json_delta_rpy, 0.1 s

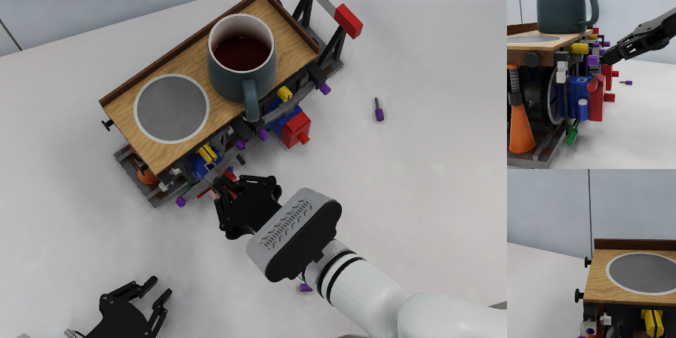R 391 -18 128, 76 41 -50, 48 -88 0, 7. L 302 102 42, 52 -79 -33, -84 -54 -1, 20. Camera 166 10 922, 28 -9 -96, -29 -96 0

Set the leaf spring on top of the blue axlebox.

{"right": {"grip": 0.00}}
